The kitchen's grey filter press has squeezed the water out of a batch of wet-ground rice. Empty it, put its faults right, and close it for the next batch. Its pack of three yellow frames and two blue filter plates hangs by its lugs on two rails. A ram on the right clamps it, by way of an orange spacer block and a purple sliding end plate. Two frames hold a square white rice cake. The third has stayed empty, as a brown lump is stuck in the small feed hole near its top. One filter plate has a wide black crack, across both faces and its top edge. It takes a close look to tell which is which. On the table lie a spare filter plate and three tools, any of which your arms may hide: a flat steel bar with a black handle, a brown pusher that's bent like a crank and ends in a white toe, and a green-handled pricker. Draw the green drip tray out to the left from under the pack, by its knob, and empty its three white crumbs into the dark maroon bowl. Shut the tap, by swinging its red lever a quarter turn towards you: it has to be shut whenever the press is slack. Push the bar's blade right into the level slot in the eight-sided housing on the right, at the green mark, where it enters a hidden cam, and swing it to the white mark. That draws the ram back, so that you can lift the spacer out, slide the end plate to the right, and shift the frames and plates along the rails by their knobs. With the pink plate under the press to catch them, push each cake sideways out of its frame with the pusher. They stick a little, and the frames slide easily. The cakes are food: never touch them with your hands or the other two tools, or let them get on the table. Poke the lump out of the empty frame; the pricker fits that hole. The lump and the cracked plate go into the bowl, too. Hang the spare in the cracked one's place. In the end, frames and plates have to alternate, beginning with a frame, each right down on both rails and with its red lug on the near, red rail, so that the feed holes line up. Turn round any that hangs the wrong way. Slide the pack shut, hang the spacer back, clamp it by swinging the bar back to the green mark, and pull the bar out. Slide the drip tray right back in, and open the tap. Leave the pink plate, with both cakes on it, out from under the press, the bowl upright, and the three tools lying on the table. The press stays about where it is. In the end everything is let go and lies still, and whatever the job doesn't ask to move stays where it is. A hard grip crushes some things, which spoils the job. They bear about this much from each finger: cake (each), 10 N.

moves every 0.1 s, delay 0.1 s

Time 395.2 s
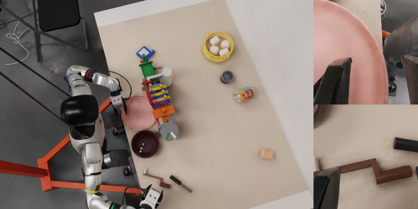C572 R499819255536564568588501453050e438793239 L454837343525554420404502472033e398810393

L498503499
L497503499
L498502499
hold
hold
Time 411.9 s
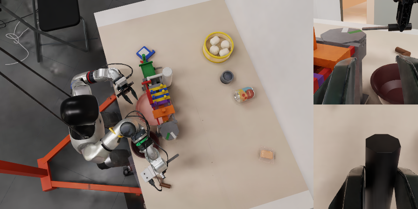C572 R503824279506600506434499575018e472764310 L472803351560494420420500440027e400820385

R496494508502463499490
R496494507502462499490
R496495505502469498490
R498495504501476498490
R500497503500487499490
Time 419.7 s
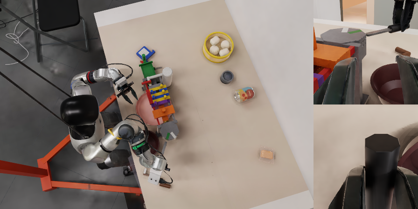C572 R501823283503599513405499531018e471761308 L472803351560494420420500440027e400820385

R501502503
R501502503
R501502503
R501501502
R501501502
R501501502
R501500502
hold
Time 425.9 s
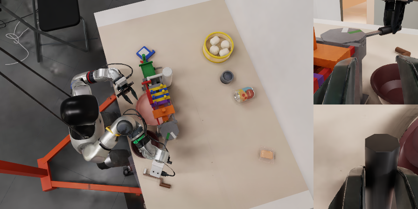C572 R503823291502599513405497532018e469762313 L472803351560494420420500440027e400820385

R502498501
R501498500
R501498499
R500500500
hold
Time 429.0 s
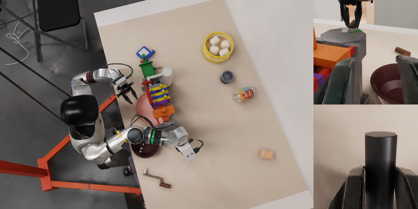C572 R528823298512597480419498442018e478775305 L472803351560494420420500440027e400820385

R513502514496481495500
R508502511498488497500
R506502509501493497500
R505501509502496497490
R505501508503498497490
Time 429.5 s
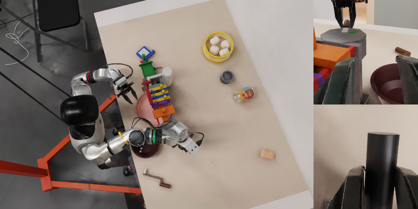C572 R530823299515596476428494431019e479777303 L472803351560494420420500440027e400820385

R505501509504498497490
R505501509504498497490
R505501509504498497504
R505501509504498497490
R505501509504498497493
R505501509504498497493
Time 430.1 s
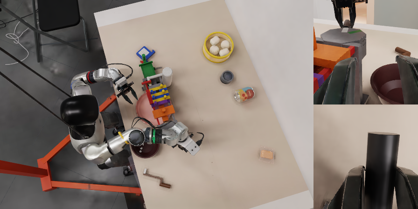C572 R530823299516596476428494431019e479777303 L472803351560494420420500440027e400820385

R505501509504498497493
R505501509504498497490
R503501505502499499518
R501500501500500500518
R498491503500500500512
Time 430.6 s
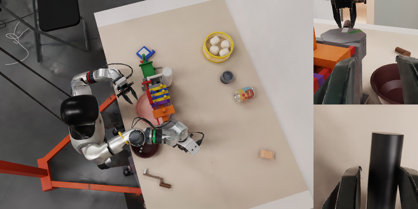C572 R531823301518596477430496429034e479776303 L472803351560494420420500440027e400820385

R495483503
R495473505
R495470507
R497474506
R498480504
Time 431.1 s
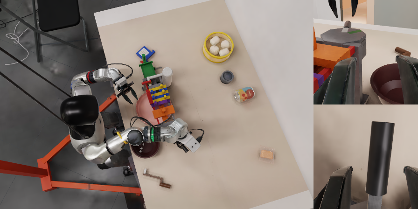C572 R529813301517595475429494430035e478773303 L472803351560494420420500440027e400820385

R499490504
R500495504
R500498504
R500500503
R499502502
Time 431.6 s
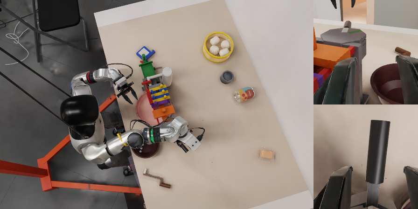C572 R529809302517595475429494430035e479771300 L472803351560494420420500440027e400820385

R500502502
R500500503
R500499503
hold
hold
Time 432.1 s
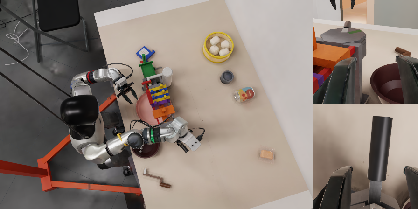C572 R529810302516596476429495430035e479771300 L472803351560494420420500440027e400820385

hold
R501499499e501500498
R502501496501502500500e501501497
R503503491502504499500e502502496
R505507484503508499500e502503495
R506509476503511499500e503504494
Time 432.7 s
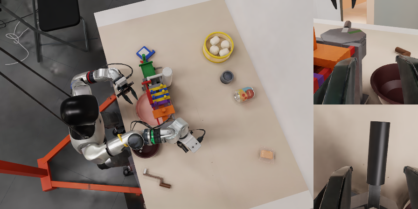C572 R530811300516596477426496433035e479772299 L472803351560494420420500440027e400820385

R508509472503513497500e504506491
R509509467503515495500e503506492
R510508460503517493500e503507491
R511507453503518492500e504508487
R512502445502521489500e504509484
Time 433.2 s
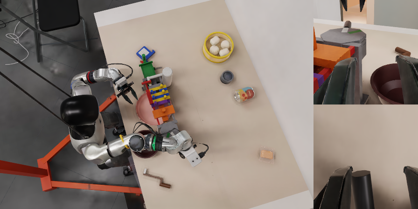C572 R534814286518596478414505450035e480774295 L472803351560494420420500440027e400820385

R513497441501521485500e503509484
R513490436499522482500e503509485
R512482431496521479500e502509484
R510473428493521476500e502510483
R508463427490519473500e501511484
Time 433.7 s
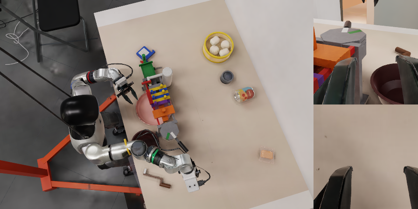C572 R539811259534589469406527478035e482778288 L472803351560494420420500440027e400820385

R506450427486517470500e500510483
R503437431482514468500e499510483
R500424440477511466500e499510484
R497414452473507466500e498511483
R496403469469501466500e497511483
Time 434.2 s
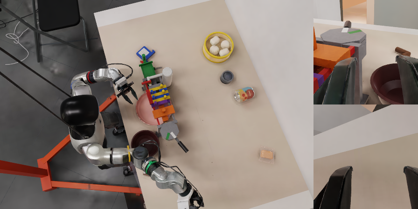C572 R542787231559556442424562483035e482783280 L472803351560494420420500440027e400820385

R496397489466496467500e496510483
R496399512463490469500e496510484
R499404539461484472500e496511485
R499415560460480476500e495511484
R501431582459475481500e494511485
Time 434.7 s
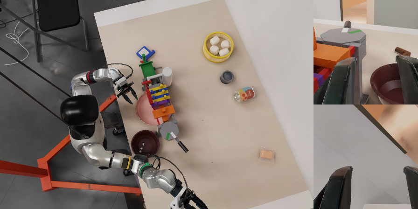C572 R542747235580493440459568438035e480788273 L472803351560494420420500440027e400820385

R501451598459471486500e494511485
R500473612460467490500e493510486
R498499618462465496500e493510486
R494521619464464501500e492510487
R488541615467463505500e492509487
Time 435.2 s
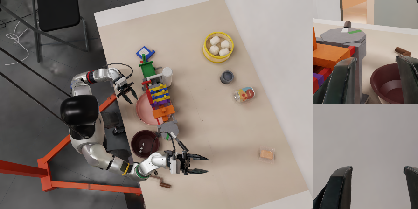C572 R543738282593464498506521402035e477792267 L472803351560494420420500440027e400820385

R481558607470463509500e492509488
R474572597473463513500e492509488
R466576582477465515500e492507489
R459578568481468517500e492506489
R454577555483470519500e492506490
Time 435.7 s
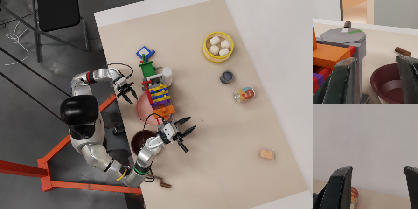C572 R532770323582495557556488418035e474795263 L472803351560494420420500440027e400820385

R451571543487473519500e492506491
R452563532489476518500e493505491
R454554523491480517500e493504492
R458543516494483515500e494503493
R464532510496487513500e495503494
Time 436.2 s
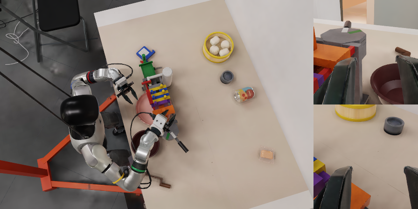C572 R513800338554529579583495445035e471797260 L472803351560494420420500440027e400820385

R473521506498491510500e496502495
R482509503500494506500e497502497
R491501500501497502500e497501497
R497496499
R499494499
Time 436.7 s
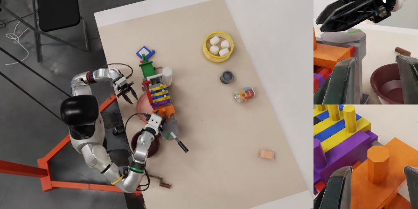C572 R505808339544537582588501452035e470797259 L472803351560494420420500440027e400820385

R500494499
R500493499
R500493499
R500492499
R501495499
